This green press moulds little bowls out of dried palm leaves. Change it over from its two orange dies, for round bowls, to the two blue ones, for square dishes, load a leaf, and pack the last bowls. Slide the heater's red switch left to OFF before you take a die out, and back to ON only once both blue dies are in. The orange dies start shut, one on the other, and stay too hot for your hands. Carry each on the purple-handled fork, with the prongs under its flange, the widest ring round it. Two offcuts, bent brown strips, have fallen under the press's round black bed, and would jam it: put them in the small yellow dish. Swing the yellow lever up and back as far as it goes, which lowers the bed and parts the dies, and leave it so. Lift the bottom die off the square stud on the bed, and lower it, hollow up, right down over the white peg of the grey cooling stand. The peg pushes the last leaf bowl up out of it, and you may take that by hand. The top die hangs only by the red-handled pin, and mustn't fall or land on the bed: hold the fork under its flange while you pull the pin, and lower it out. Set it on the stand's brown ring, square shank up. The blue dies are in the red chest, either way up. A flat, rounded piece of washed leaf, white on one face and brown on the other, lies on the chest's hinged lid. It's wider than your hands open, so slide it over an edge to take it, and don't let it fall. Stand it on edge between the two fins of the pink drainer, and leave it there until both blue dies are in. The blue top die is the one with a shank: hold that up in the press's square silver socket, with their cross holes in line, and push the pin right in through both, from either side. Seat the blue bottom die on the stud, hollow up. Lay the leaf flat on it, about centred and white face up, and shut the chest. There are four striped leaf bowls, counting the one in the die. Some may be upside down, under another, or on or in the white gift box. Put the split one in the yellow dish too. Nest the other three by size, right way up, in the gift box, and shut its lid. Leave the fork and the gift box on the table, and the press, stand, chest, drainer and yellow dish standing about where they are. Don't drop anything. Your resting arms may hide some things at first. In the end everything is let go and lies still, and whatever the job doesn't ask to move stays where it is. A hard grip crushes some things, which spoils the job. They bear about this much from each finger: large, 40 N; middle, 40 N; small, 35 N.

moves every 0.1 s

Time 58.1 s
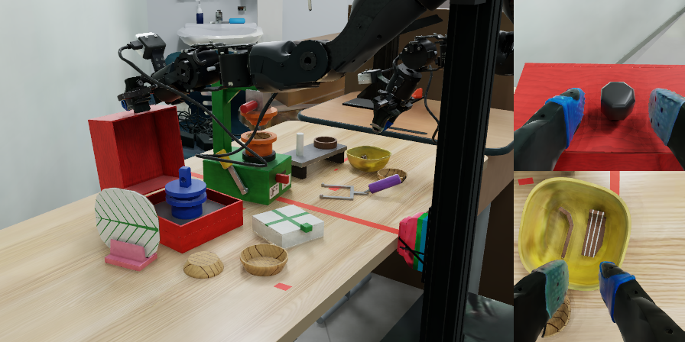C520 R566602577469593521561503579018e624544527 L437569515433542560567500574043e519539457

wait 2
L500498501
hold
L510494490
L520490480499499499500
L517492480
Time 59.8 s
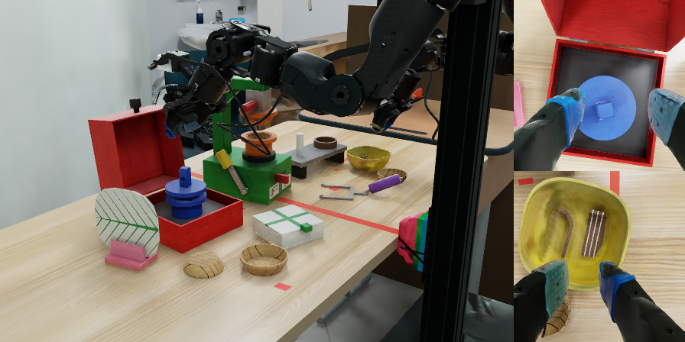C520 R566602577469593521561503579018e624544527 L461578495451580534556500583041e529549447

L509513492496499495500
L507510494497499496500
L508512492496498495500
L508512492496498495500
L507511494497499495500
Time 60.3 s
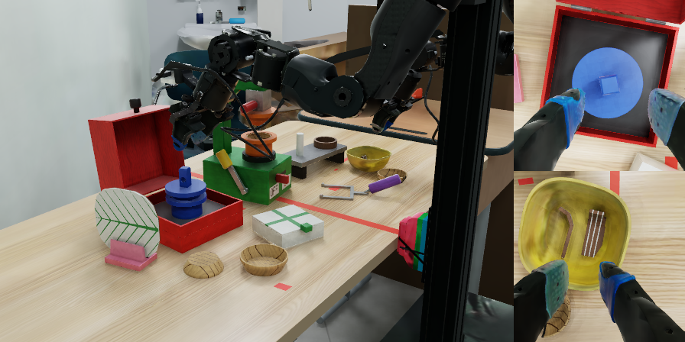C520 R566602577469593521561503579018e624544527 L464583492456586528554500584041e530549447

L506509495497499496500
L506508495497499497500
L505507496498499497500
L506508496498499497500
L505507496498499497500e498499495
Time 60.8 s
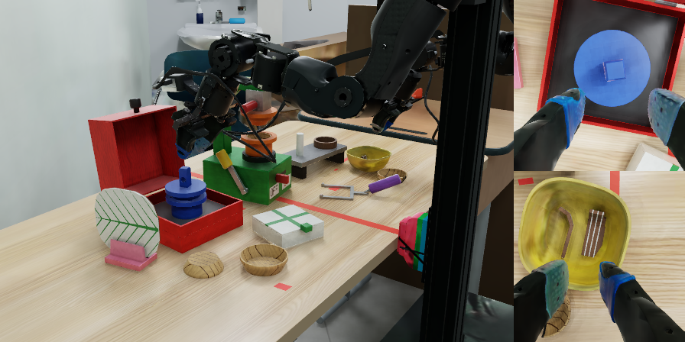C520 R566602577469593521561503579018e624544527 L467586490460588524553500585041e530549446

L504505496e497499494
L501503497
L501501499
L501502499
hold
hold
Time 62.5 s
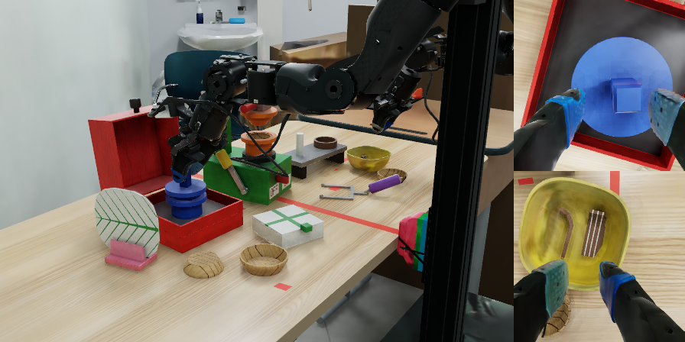C520 R566602577469593521561503579018e624544527 L463597491459590518544501590034e528547450

L500498504502501500460
L499498503501500501473
L499498502500500501485
L499498502500500501485
L499498502500500500485
L499488500
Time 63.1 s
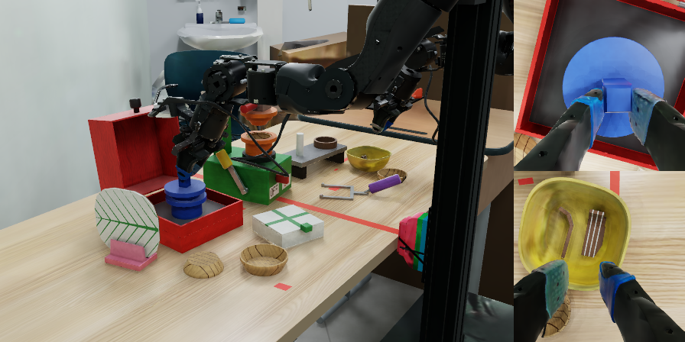C520 R566602577469593521561503579018e624544527 L464597492461590519545500590016e528547450

L498477499499499501490
L497470500
L497469499e491496492
L511478499501502501490e500503486
L526488499500503501490
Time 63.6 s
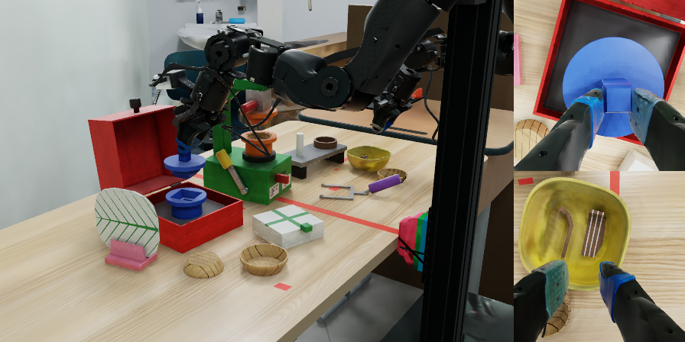C520 R566602577469593521561503579018e624544527 L466585491459589519544501590016e527547448

L538497498500504500490
L530499499500503500490
L528498502500503500490
L532499504500503501490
L538501506501505500490
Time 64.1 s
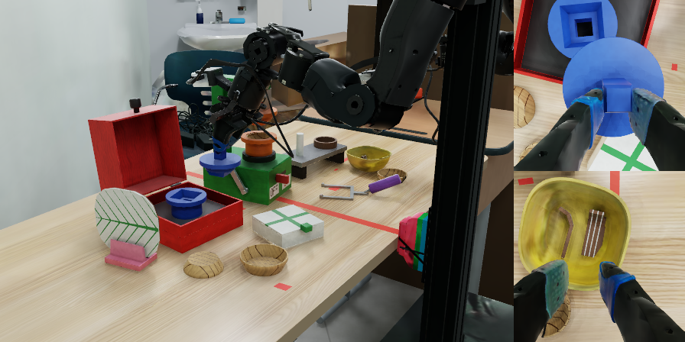C520 R566602577469593521561503579018e624544527 L480584492460589521548502588016e535552442

L528502503500504499490e509503488
L526502505500503500490e508502491
L530504508500504501490
L537508509500505500490
L527506508501504500490
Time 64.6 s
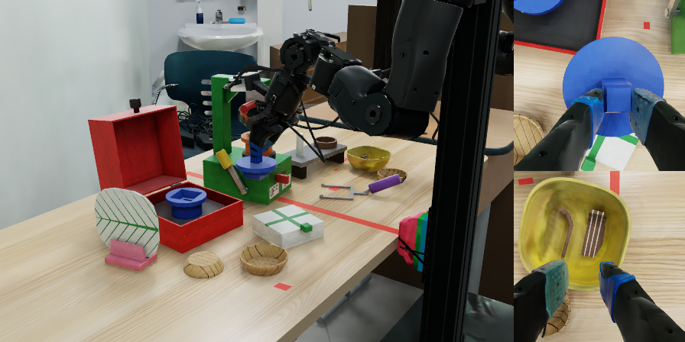C520 R566602577469593521561503579018e624544527 L497587495463590523555501584016e543554439

L524506509501503500490
L528508510500503500490
L536510514500505499490
L526508509500504500490
L522509512501504500490
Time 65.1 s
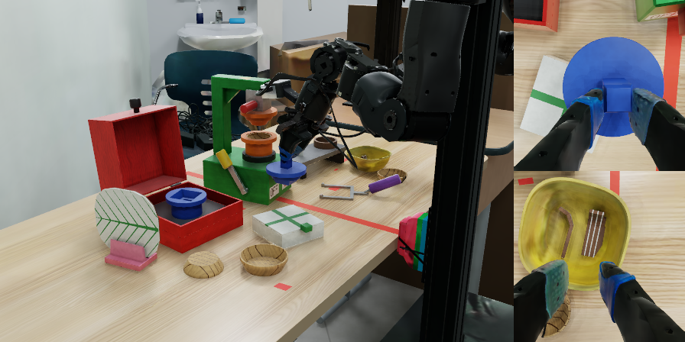C520 R566602577469593521561503579018e624544527 L509591500464589526560501580016e549555439

L523514515500504500490
L529518517500505499490
L521514510499503499490
L513513510499502500490
L508513513500502501490
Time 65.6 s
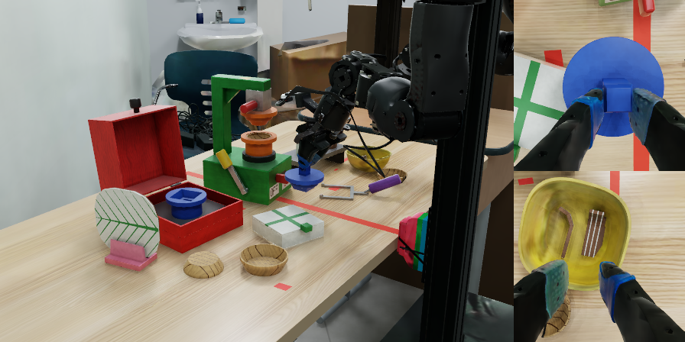C520 R566602577469593521561503579018e624544527 L518598507465589528564501577016e554556442

L507513512500503500490
L505511510
L504508508
L505506508500501499490
L504505507
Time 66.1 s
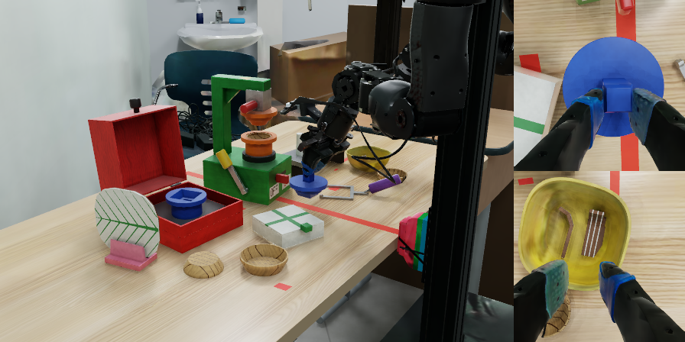C520 R566602577469593521561503579018e624544527 L520602511466589529565501576016e555556445

L503505507500502500490
L503505506
L503505506
L503503505
L502501503e494500500
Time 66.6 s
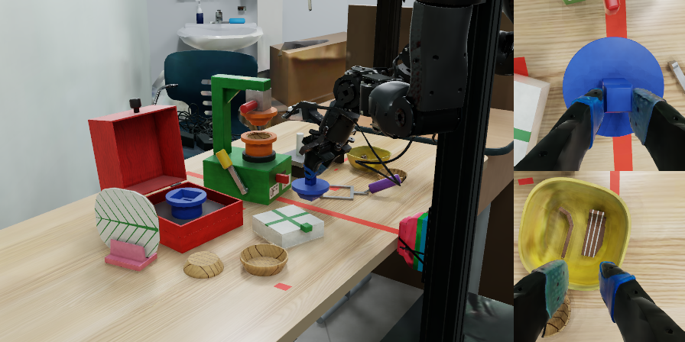C520 R566602577469593521561503579018e624544527 L522605513467590529566500575016e555556447

Le493500499
hold
hold
hold
hold
R500497487502496506520 L500507499500501499490
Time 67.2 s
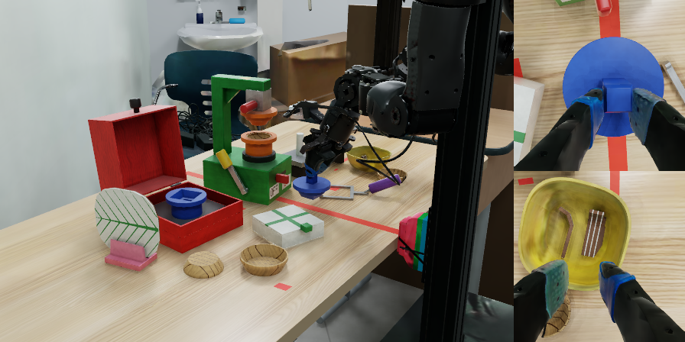C520 R566602576467592521560503580023e626543526 L522605514467589530567500574016e554555447

R500494475505492512520 L501515498
R504495466506490513511 L502517497499501498490
R504495466506490513500 L502514497
R503498466505490513500 L502510498500501498490
R504499466505491514500 L501507498
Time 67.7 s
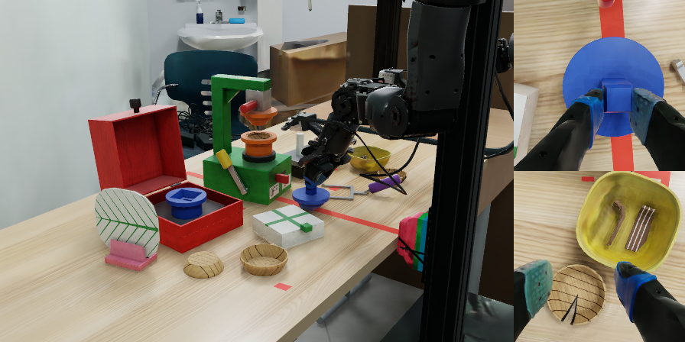C520 R565599562443579523545506589038e638539515 L522610514469590531568499573016e553555447

R505503465505491513500 L501504499
R505506464504491513500 L501503499e494500498
R505508465504491513500 L501502499500500499523e493500498
R507512464504491512500 L500502498499500500523
R505514465504491512500 L501502499499500500518
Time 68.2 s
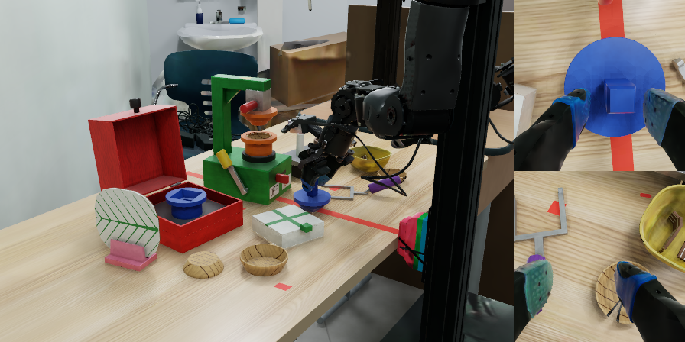C520 R565599546421558519527505596038e643536506 L522611513469590531568498573036e552555447

R504514466504491513500 L501501499
R505516467504491513500
R505517468504491512500
R503512481502495507500
R501506493 L503491497
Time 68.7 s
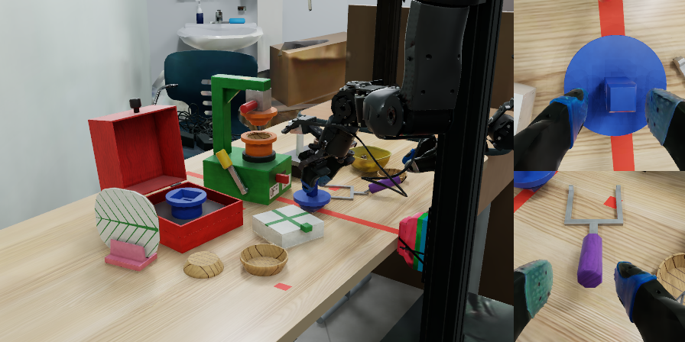C520 R567605532410542511513503599038e641538504 L522611513469590530569499573037e552555446

L504484494
L504481495
L504491496
L503492497
L503492496
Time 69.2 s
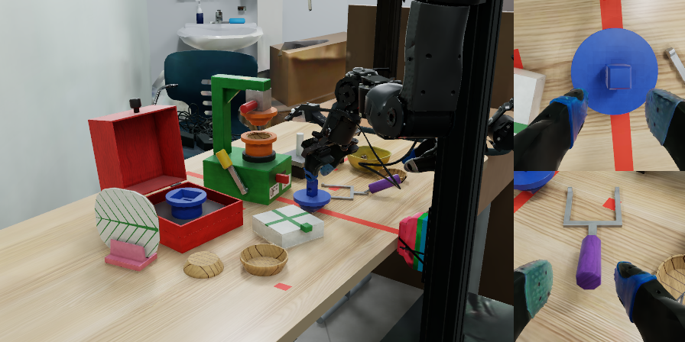C520 R567605532410541511513502599038e641539504 L524604511469590531569499573037e552556444

L503491497
L503493497
L503494497
L503494497e508500499
L503493497e509501500
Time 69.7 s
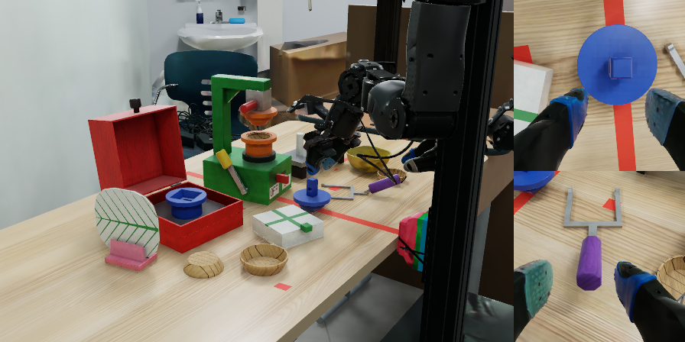C520 R567605532410541511513502599038e641539504 L524601510468590530569500572037e552556442

L503495498
L501497500
hold
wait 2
R494508501
R487517502
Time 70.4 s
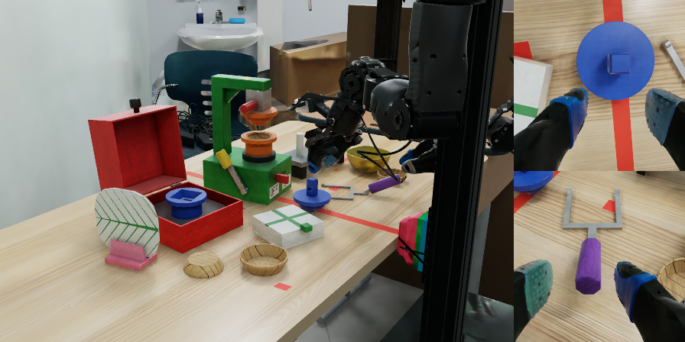C520 R565606533409541511513502599038e639540504 L525600510469590530569499573037e554556442

R484521503
R485522503
R487519503
R489517502
R493512501
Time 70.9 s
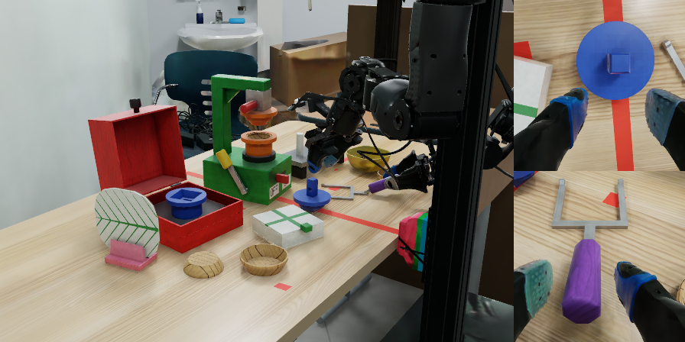C520 R558615534409540511513502599038e629547506 L525600510469590530569499573037e554556442

R496509500
R498505500
R499503500
R500502500500500499462
R501502499500500499462
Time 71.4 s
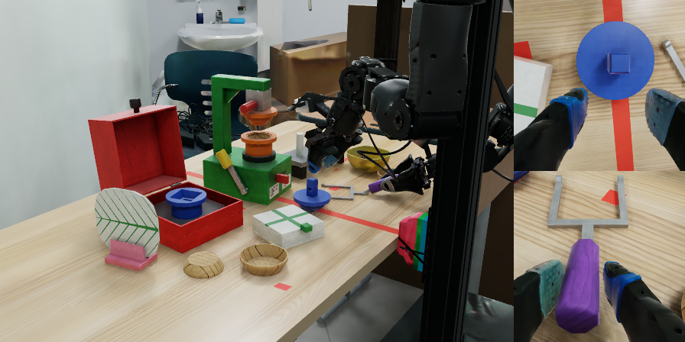C520 R557616534409541511513502599024e627549507 L525600510469590530569499573037e554556442

R501501499500500499477
R501501499500500499482
R501502499500500499482
R501502499500500499482
R501486500 L496493490504500505500
R500471500 L492486479509501509500
R501474501 L494490481506502507500
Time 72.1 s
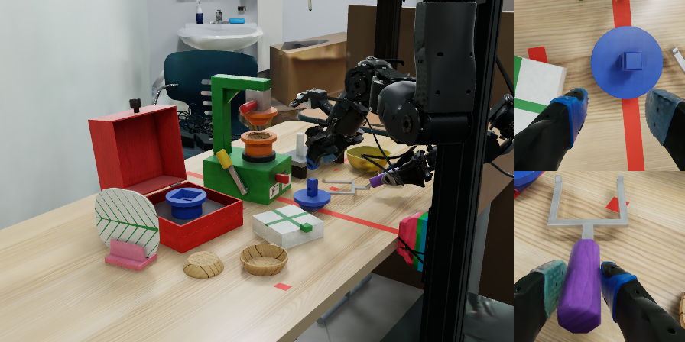C520 R557611533410543511513502599020e632546505 L523597505463586536569500572037e555555435

R494472503 L496491484505502505500e513497477
R488468501 L494487485508502507500e516495475
R485461501 L494489480508500507500
R480465501 L493489480507501508500
R476470501 L493487481507501508500
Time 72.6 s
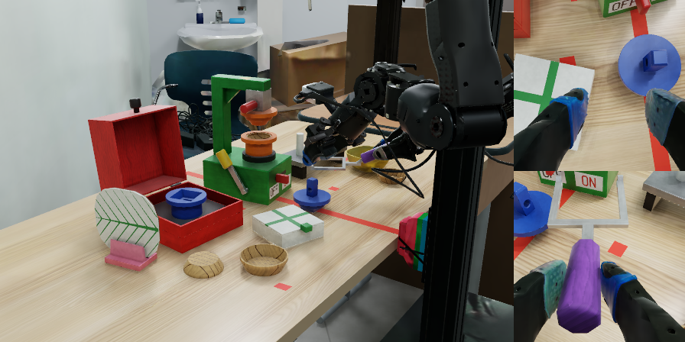C520 R550598533411544511513502599020e637542503 L520591497454575548571499570037e561552422

R472469501 L493488480507501507500
R481478502501500503490 L496493488505501504500e510491484
R478487501501499503490 L496493486504501505500e511490484
R475497499 L495489485506501506500
R472496498 L495490483506501506500
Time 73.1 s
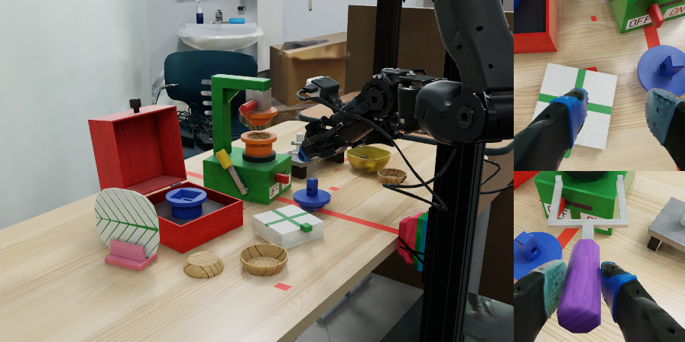C520 R539591533410542510512501599020e634545504 L517586490447564556573500569037e564546411

R479498498500499501490 L496493488505501505500
R490499500 L496494489504501504500
R497499500 L496494490503501504500
L496494491503501504500
L498495493503501503500
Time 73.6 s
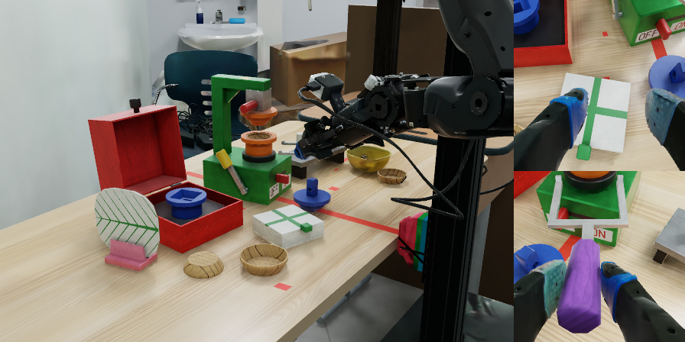C520 R535591533410542510511501599020e630547504 L515583485444556561574501568037e565541405

L498496493502500502500
L498496493502501502500
L498496494503501503500
L498497494503500503500
L499499496
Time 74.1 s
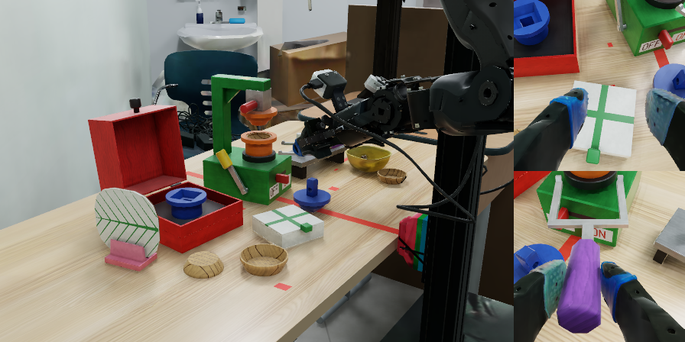C520 R535591532410542510511501599020e630547504 L514580483441550564574501567037e566539402

L499501498
hold
hold
R488498502500500501490
R476496503500501502490
R470495504
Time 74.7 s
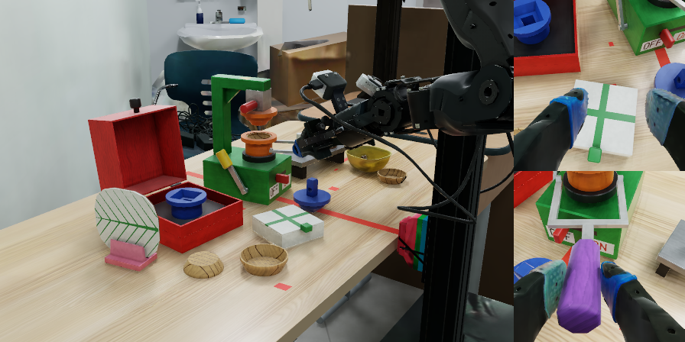C520 R529590533409540510512502599020e626549505 L514581482441550564574501567037e565538402

R472498504
R476500505
R479500504
R482500504
R483500503
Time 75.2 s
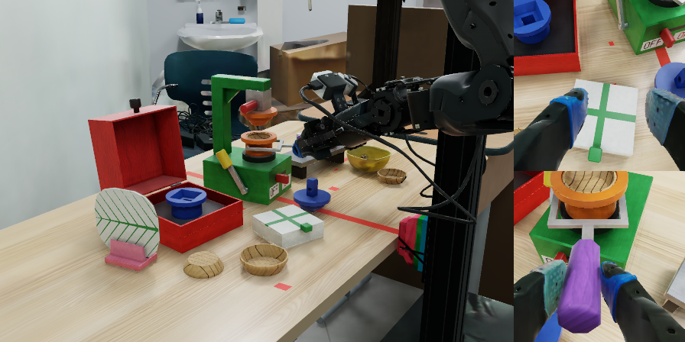C520 R518590534409540510512502599020e618552506 L514581482441550564574501567037e565538402

R491494503
R499488502499500500490
R501483502
R502482502
R515486500
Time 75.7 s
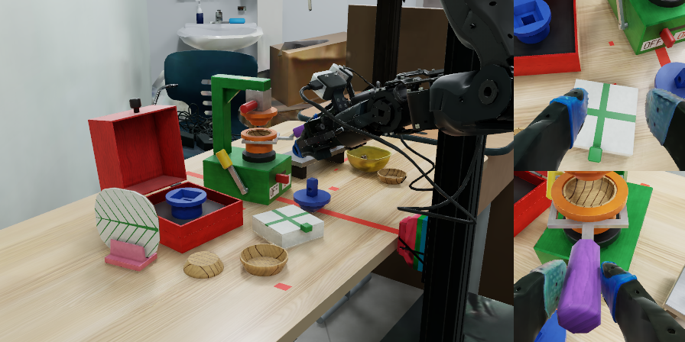C520 R517585534409541510512503599020e618552506 L514581482441550564574501567037e565538402

R529492499
R538499499501501500490
R538497500500502500490
R523495502
R517493515501507501490
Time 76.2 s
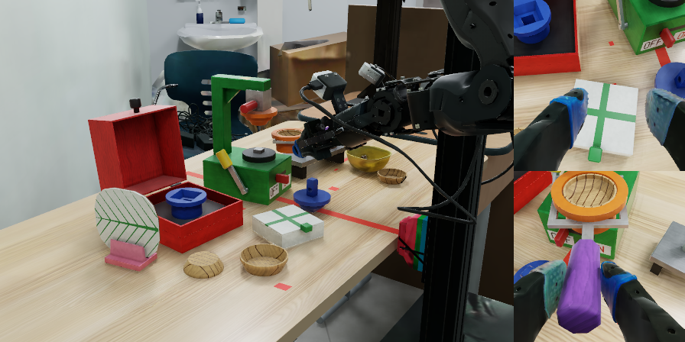C520 R533585534410543512515503599020e630547503 L514581482441550564574501567037e565538402

R517490527501513502490
R515492524501511502490
R506492525501511502490
R500489531501514502490
R499489529501512502490
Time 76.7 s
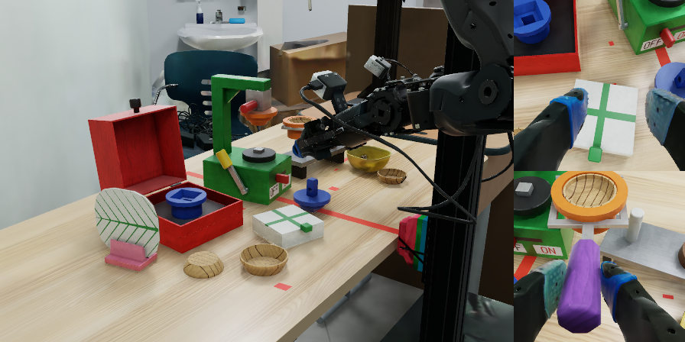C520 R538583547415542531535502593020e631547501 L514581482441550564574501567037e565538402

R498490524501510502490
R499492522500510501490
R500492522501509502490
R500493518501507502490
R500495514500506501490
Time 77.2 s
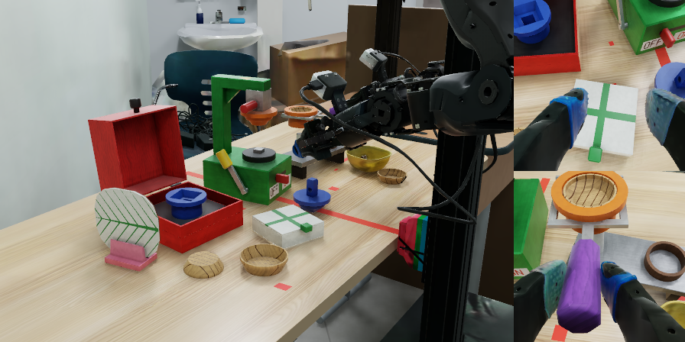C520 R538581556419542542547502588020e628548501 L514581482441550564574501567037e565538402

R499499508500503501490
R499502504
R499504502
R498505501
R498504500
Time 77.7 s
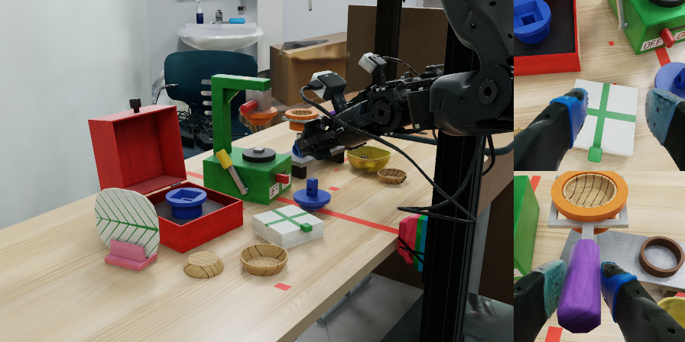C520 R539583558421542545550502587020e626549501 L514581482441550564574501567037e565538402

R498502500
hold
R498497502
R498496502
R498497501
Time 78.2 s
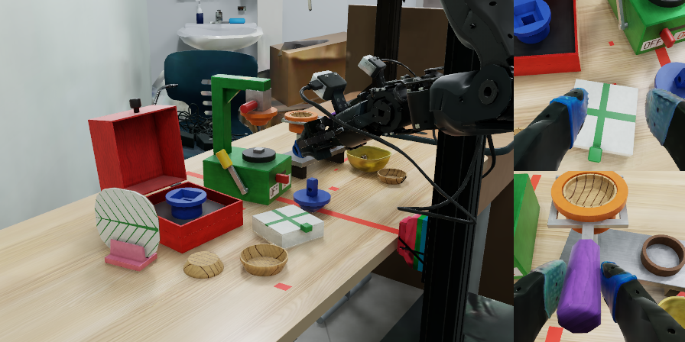C520 R538584558421541545550502587020e626549501 L514581482441550564574501567037e565538402

R499498501
hold
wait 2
R500504500501499500490
R500508500
R500511500
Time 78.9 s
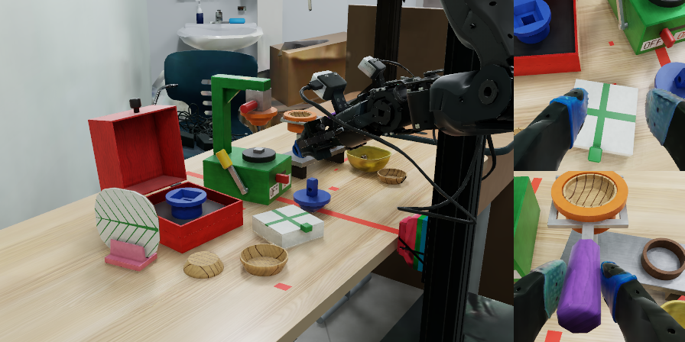C520 R538585558420540545550502587020e625550502 L514581482441550564574501567037e565538402

R500511500
R500513499
R500516499
R500521499
R500522499
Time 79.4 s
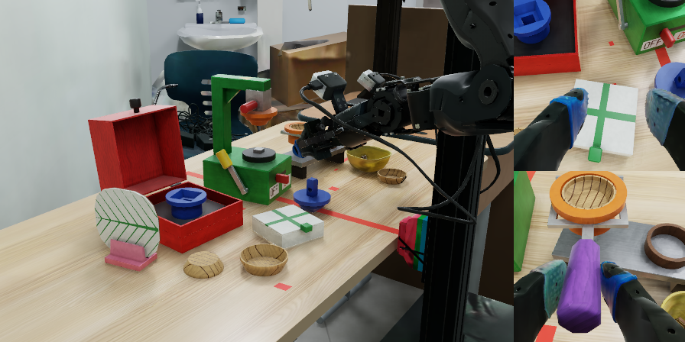C520 R538593558420540545549501587020e623551502 L514581482441550564574501567037e565538402

R500514499
R500511499
R500511499
R500512499
R500510498
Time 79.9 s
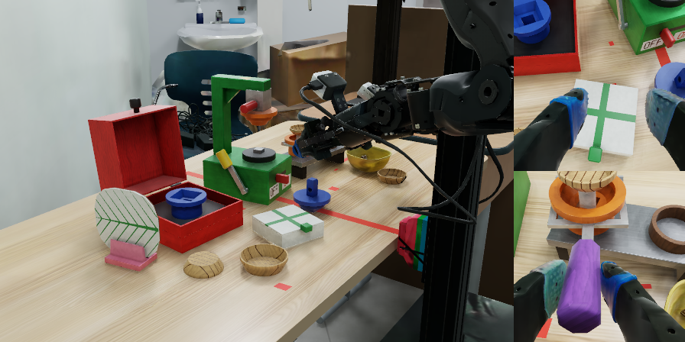C520 R538599558420540545549501587020e621551503 L514581482441550564574501567037e565538402

R499507499
R499507499
R500508499
R500509499
R501507498
